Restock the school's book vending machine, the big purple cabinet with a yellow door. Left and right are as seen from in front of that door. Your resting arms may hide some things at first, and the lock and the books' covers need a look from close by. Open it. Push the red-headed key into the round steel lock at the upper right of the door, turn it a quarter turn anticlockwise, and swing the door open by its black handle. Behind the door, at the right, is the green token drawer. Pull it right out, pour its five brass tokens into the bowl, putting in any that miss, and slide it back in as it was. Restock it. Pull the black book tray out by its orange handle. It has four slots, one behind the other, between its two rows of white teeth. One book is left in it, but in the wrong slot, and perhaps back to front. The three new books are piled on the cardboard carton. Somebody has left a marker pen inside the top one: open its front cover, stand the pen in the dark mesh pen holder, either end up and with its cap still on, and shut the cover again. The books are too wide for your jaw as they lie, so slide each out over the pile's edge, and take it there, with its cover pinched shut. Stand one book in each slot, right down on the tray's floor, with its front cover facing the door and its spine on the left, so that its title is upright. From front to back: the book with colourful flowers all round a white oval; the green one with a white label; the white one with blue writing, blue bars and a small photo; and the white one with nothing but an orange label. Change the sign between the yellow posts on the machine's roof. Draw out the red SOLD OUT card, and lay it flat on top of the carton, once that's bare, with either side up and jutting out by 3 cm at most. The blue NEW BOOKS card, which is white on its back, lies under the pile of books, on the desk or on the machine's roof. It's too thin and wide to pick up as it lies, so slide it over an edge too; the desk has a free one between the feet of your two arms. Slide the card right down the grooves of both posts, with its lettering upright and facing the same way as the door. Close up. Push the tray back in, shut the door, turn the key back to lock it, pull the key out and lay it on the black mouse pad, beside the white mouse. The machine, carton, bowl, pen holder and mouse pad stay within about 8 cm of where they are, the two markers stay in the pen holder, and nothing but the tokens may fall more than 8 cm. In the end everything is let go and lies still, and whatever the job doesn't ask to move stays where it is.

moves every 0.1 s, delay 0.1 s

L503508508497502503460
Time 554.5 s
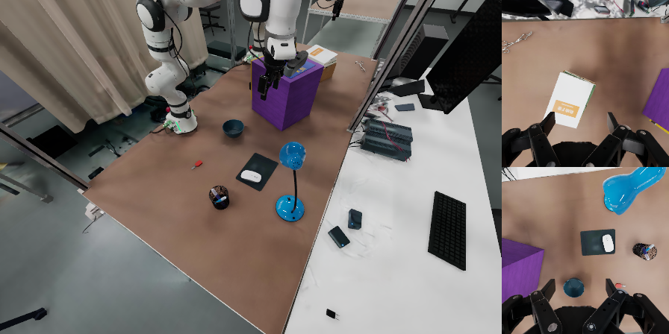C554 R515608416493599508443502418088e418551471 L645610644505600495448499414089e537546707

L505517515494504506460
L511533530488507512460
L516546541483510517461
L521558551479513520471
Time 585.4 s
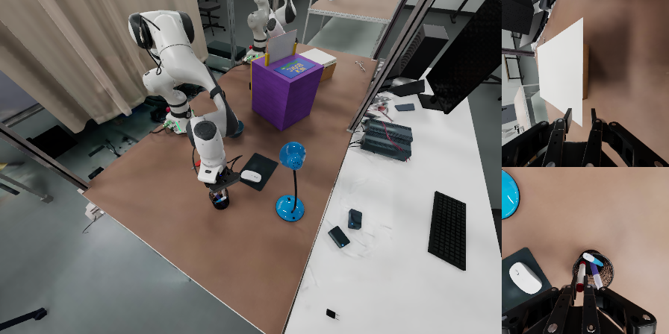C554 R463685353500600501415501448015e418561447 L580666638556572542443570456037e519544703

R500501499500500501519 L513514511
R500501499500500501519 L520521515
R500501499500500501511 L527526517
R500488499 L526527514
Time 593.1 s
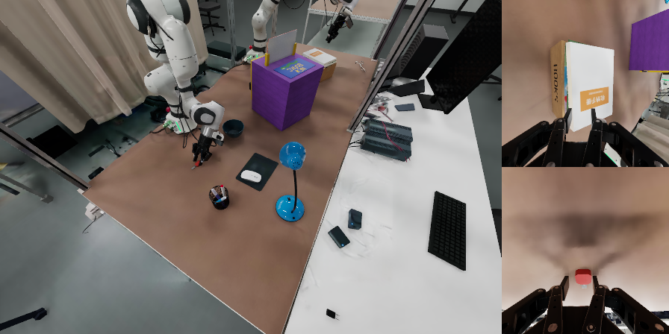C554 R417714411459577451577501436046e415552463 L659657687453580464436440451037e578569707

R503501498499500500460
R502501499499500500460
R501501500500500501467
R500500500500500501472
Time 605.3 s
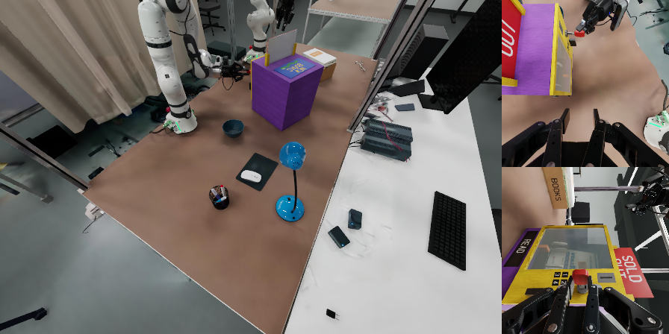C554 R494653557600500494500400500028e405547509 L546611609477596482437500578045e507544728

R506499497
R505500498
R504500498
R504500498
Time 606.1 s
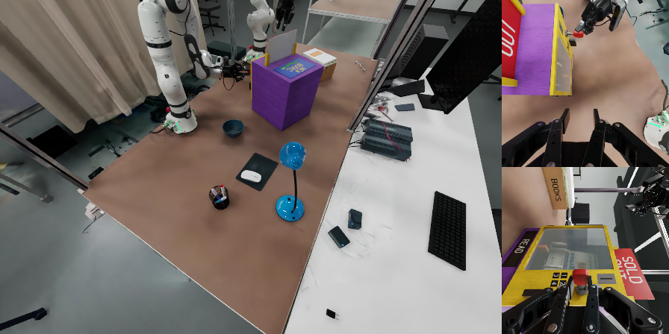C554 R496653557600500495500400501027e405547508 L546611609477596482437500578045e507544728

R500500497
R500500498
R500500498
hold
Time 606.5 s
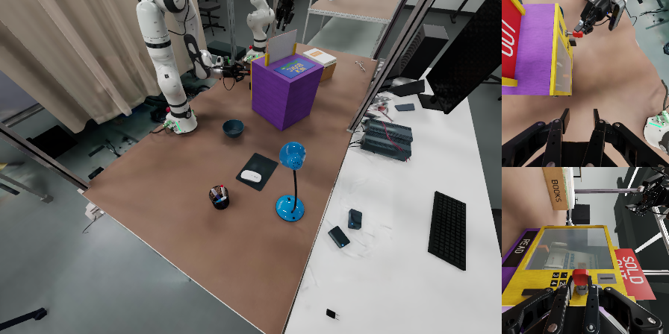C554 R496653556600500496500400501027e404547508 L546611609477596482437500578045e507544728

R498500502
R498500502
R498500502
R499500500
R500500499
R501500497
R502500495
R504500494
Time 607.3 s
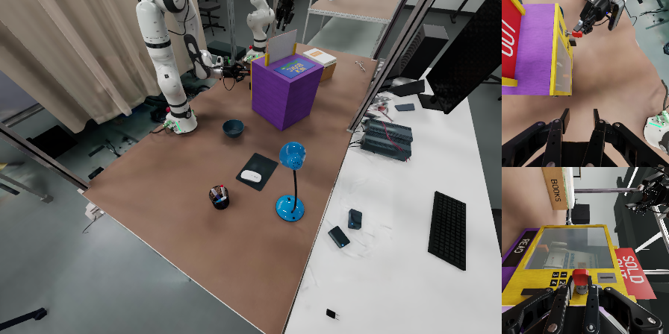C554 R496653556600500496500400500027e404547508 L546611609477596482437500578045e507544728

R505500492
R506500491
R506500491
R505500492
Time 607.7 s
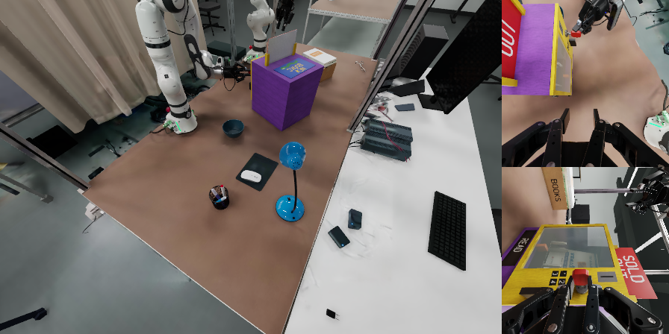C554 R497653555600500497500400500027e403547507 L546611609477596482437500578045e507544728

R505500492
R504500494
R504500494
R503500495
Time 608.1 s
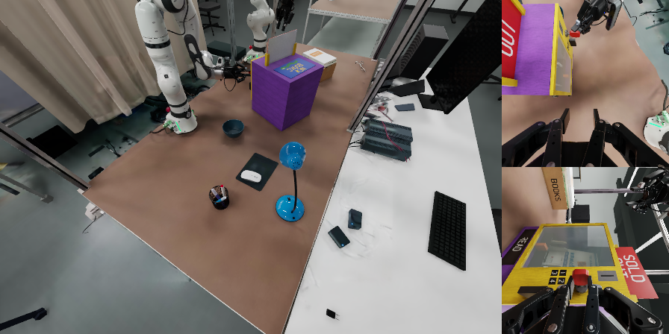C554 R498653554600500497500400500027e403546507 L546611609477596482437500578045e507544728

R503500495
R503500495494501507490
R503500495488501514490
R503500495481501523490
R503499495477502528490
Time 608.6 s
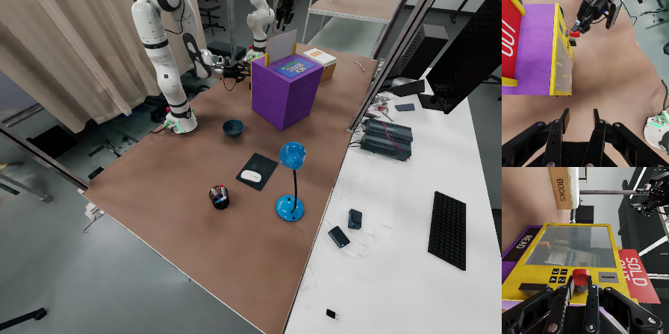C554 R498653554600506498506400507027e398545504 L546611609477596482437500578045e507544728

R503499495476503531490
R503499495475503532490
R504499495474503532490
R504499496473502532490
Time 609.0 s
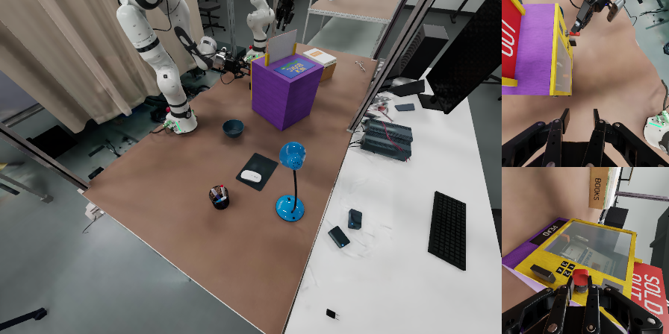C554 R498653554595531494532409527027e384544499 L546611609477596482437500578045e507544728

R504500496473502532490
R505500497473501533490
R505501497472501534490
R506502498472501534490
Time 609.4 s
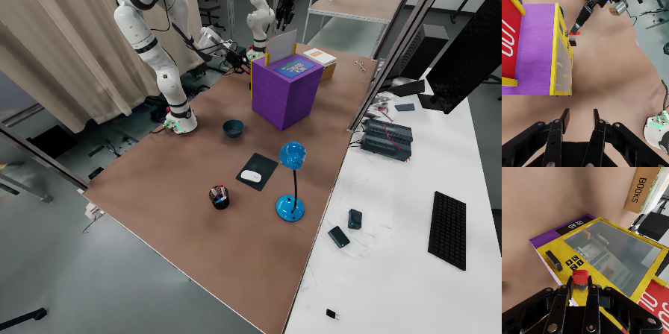C554 R497652553579559480560436548027e382544497 L546611609477596482437500578045e507544728

R506503498471501534490
R506504498470501535490
R505504498470501535490
R505504497471502535490
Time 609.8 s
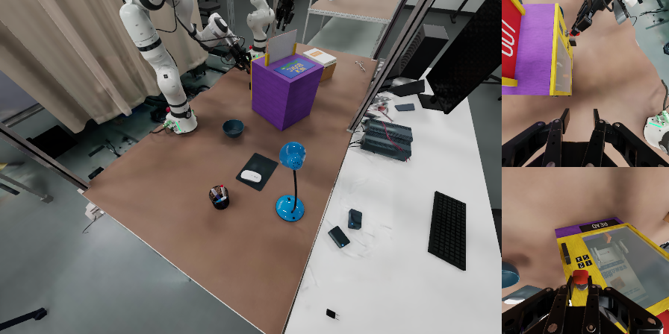C554 R498652553559572464574471561027e391544499 L546611609477596482437500578045e507544728

R505504497476502530490
R505505497480502525490
R504505497486502518490
R504505496491501512490
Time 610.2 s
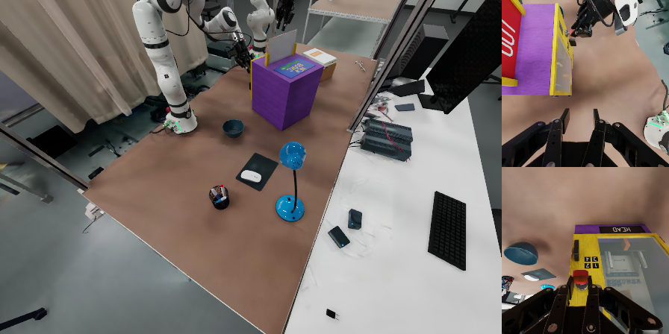C554 R498651554541575448577501563027e403546504 L546611609477596482437500578045e507544728

R503505496494501509490
R503504496496501507490
R503504496496501507490
R503504496496501507490
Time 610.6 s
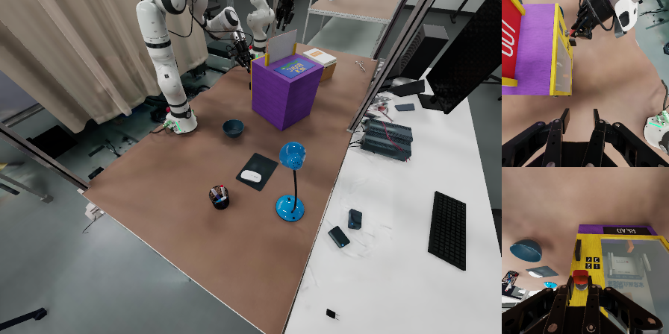C554 R498652554538575446578506563027e407547506 L546611609477596482437500578045e507544728

R503504496496501507490
R503504496496501506490
R503504495496501506490
R503504495496501506490
R503504495496501506490
R503504495496501506490
R503504495496501506490
R503504495499501503490
R502504495501501500490
R502504495503501499490
R502504495504500497490
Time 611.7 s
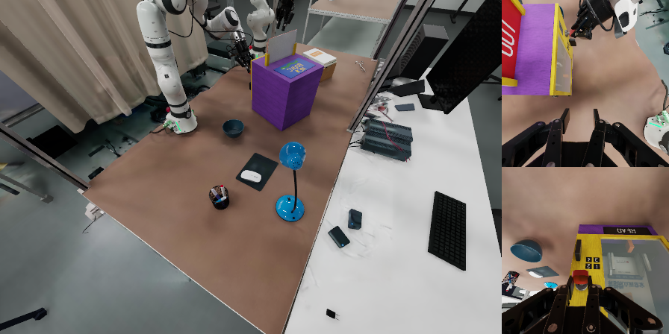C554 R498652554538575446578505562027e407547506 L546611609477596482437500578045e507544728

R502504495503500498522
R502504495501499499522
R502504495500499500522
R500505496499500501515
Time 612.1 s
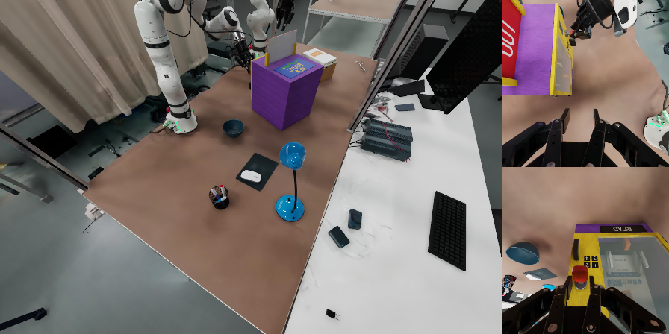C554 R499651554541575448578501562039e405546505 L546611609477596482437500578045e507544728

R490506505499500502506
R482505515
R475503526
R468502534
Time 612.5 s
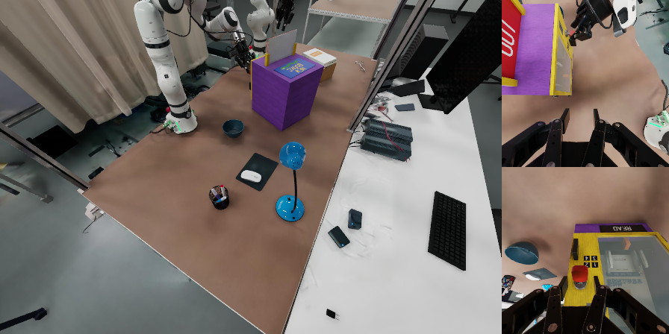C554 R499651554541575449578500563050e404546505 L546611609477596482437500578045e507544728

R466502534499501502494
R468502533499502503494
R475505525498502504500
R481509518497502504500
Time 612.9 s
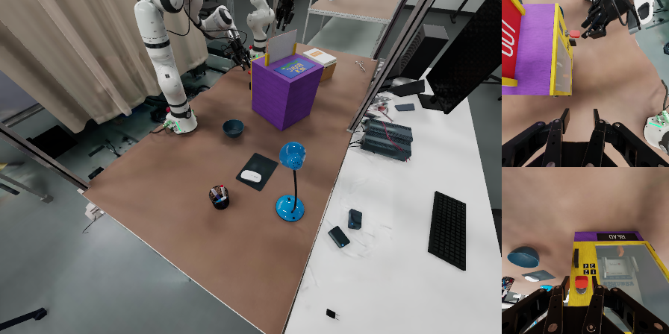C554 R491651563545574450576498565043e404547506 L546611609477596482437500578045e507544728

R488522508493501502500
R492533500490501500500
R498543492487502496500
R500550487485503493500
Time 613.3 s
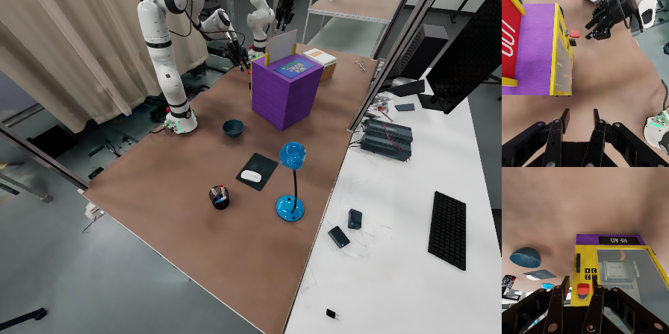C554 R489655564546571447576500565043e407548509 L546611609477596482437500578045e507544728

R505547481487504492500
R509541479490504491500
R510529481493503493500
R508518484495502495500
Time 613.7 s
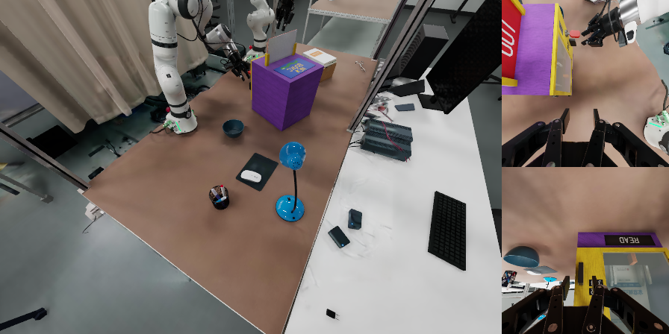C554 R491667559550562439577501564043e416552514 L546611609477596482437500578045e507544728

R503508491496502497500
R499503497497501498500
R500504497
R502507494
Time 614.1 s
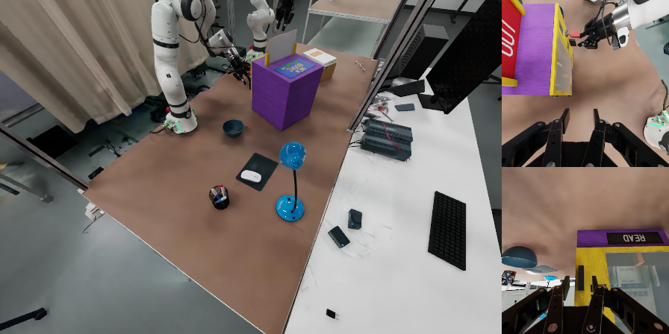C554 R493672555551559437578499563043e419554515 L546611609477596482437500578045e507544728

R505510491
R506513489
R507515489
R507516490
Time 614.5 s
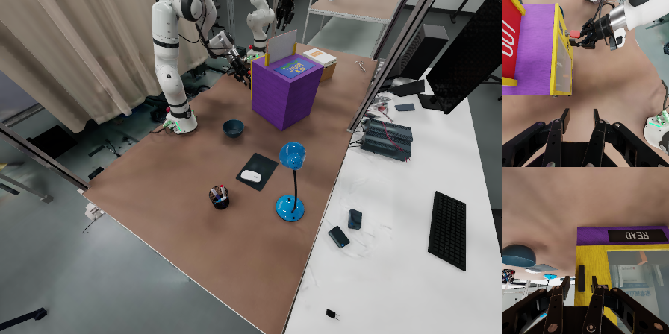C554 R495673552552557436578499563043e420554515 L546611609477596482437500578045e507544728

R507516491
R507515492
R504512495
R501510498
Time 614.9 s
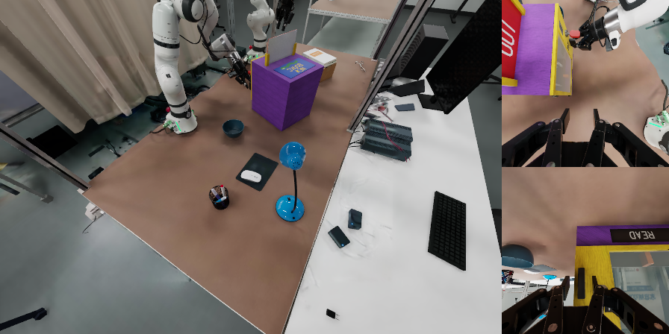C554 R498675548552557436578499563043e421555514 L546611609477596482437500578045e507544728

R500507501
R499506502
R499506502499500501460
R499506502499500501460
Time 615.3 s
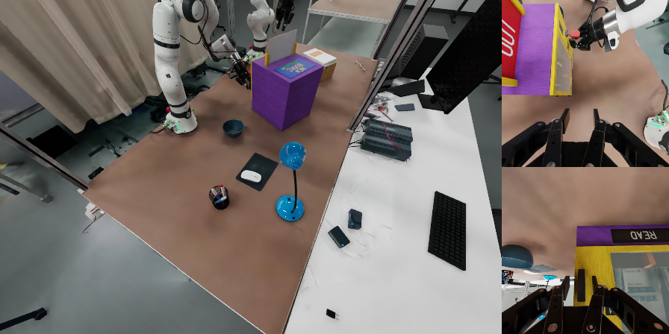C554 R498676548552557436578500563042e422555514 L546611609477596482437500578045e507544728

R499506502500500501460
R500504502500501500469
R500502502500501500479
R498501500500502501486
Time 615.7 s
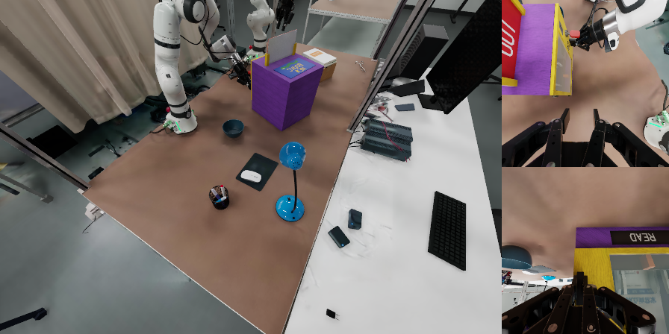C554 R498677548552557437577500563014e422555515 L546611609477596482437500578045e507544728

R498501500500501501486
R498501500500501501486
R498501500
R498501500
R498501500
R498501500
R498501500
R498501500
R498501499
R499501499
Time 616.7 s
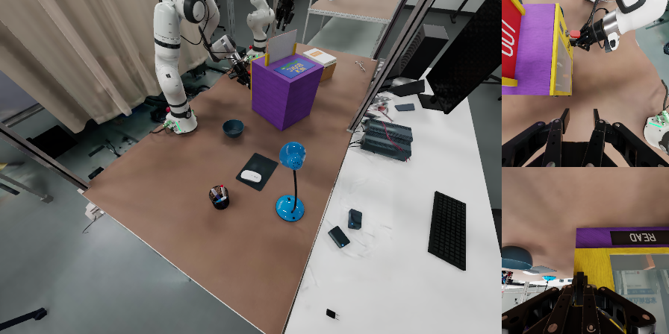C554 R498677549552557436578500563014e423556515 L546611609477596482437500578045e507544728

R499501499
R499501499
R495501505499504500490 L492503493501503499500
R491501512499507500490 L485505486501506498500
R485501521499511500490 L471509473502511495500
R482501528499514500490 L462514461503516493500
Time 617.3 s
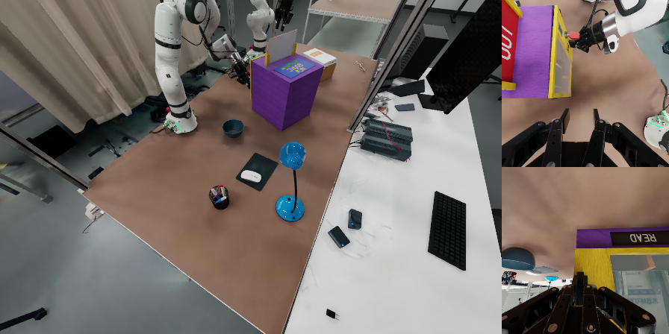C554 R497677550550558435579500561014e423556515 L544611608477596482438500579045e507544728

R480501534499517499490 L452517448504520492500
R480501538499518499490 L447518439505522492500
R481501541499519499490 L449518436505522493500
R482502542499519499490 L452517437505521494500
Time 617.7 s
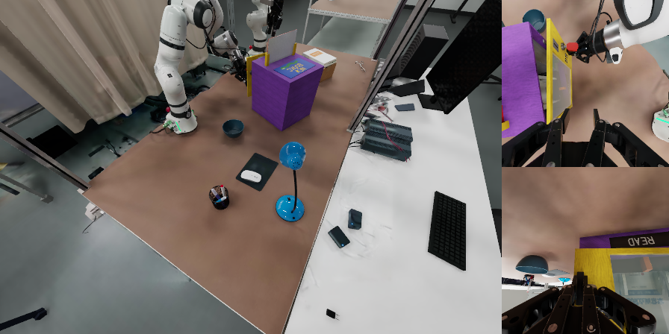C554 R492677559538558428588501547014e429563523 L528616597483598489456502590045e509543721

R485502542499519499490 L461515443504517495500
R487502541499518499490 L468512450504514496500
R489502535499516499490 L478508460503511498500
R492502530499513499490 L485504468502508499500
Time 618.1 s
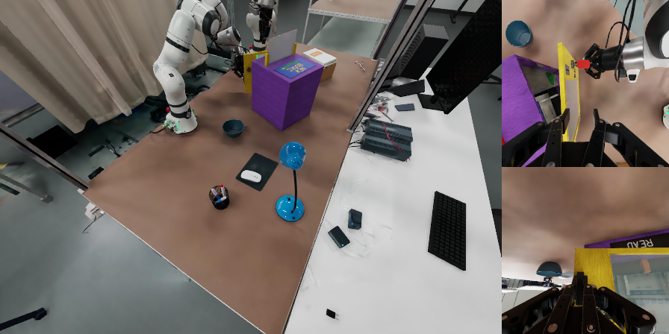C554 R488677571525558422595501531014e434573532 L515621584489599496473501596045e515544708

R494502520499509499490 L493501478501505500500
R496502512499506499490 L498499486
R497502507500503499490 L500498491
R497502504 L501498493
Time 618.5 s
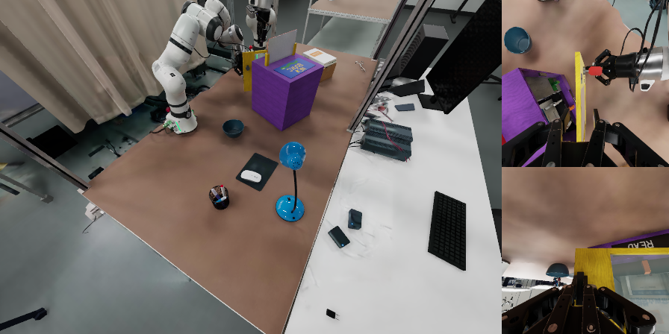C554 R487677576518557420597502523014e436579537 L512622579490599496477501597045e517544702

R497502503 L501498494
R498502503 L500499494
R498502502 L500500495
R498502502 L500500497
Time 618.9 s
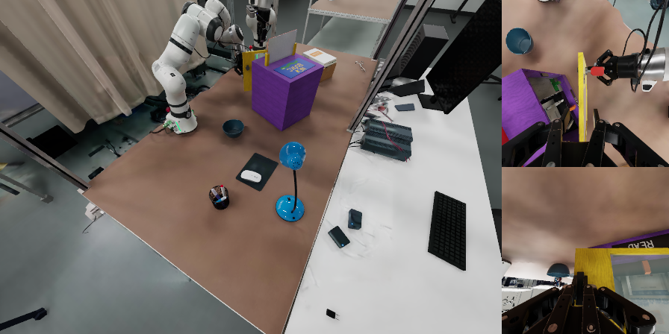C554 R487677576517557420597502522014e436580537 L512622578490599496478502598045e517545701

R498502502 L501500500
R498502502 L502500501
R498502502 L502499502
R498502502 L501499502
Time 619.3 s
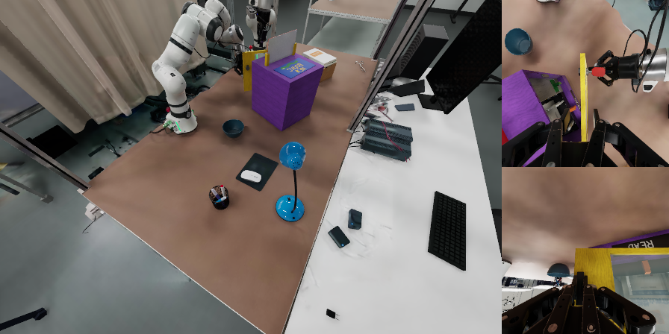C554 R487677576517557420597502522014e435580538 L512622577489599497478500598045e518545699

R498502502 L500499502
R498502502 L500500502
R498502502
R498502502
R498502502
R498502502
R498502502500500499526 L500510502
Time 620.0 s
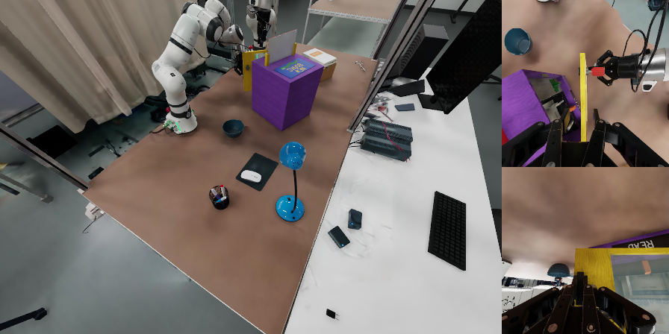C554 R487677576517557420598502522014e435580538 L512622577489599497478500598045e518545699

R498502502500500499526 L500519502
R498502502500500499526 L500529502
R502498502500500498517 L500536499
R504488510501499497508 L500534496
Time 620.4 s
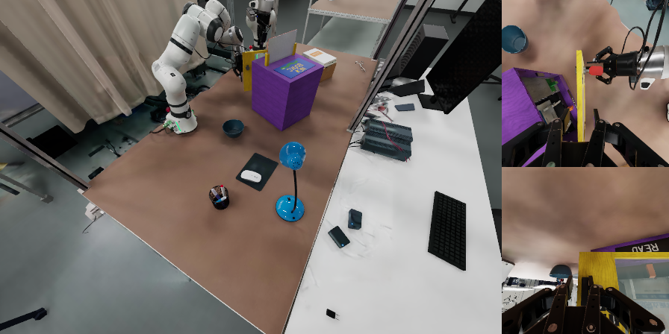C554 R485679577516557419598503521036e435581538 L512626579489599499478498598045e518545699

R504479518 L500531495
R501471528 L500521494
R497467533 L500512494
R493470530499497500500 L500507494
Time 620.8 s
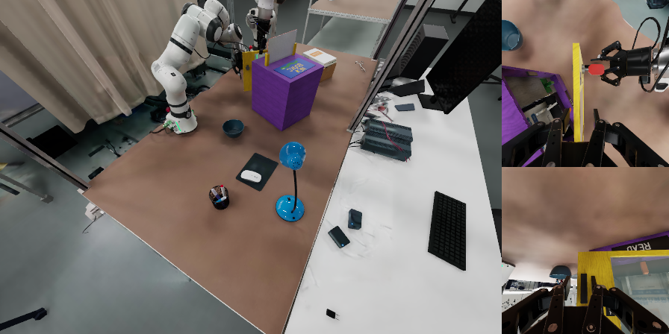C554 R484676582518558420598499521040e434581540 L512634579489599500478498597045e519545698

R490476524499496502500 L500504494
R481484511500489503500 L500504494
R473489499501484503500 L501504494
R462491489502477503500 L501504496
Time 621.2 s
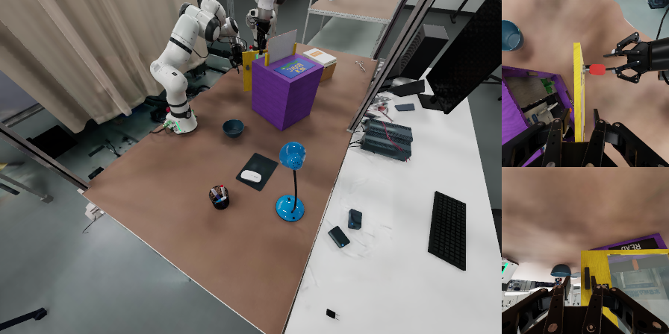C554 R479671590521559422597499526040e430581543 L512634578489599499478499597045e519545698

R454490480503470503500 L500503498
R457487474503470502500
R463485470503471500500
R477485470502476499500
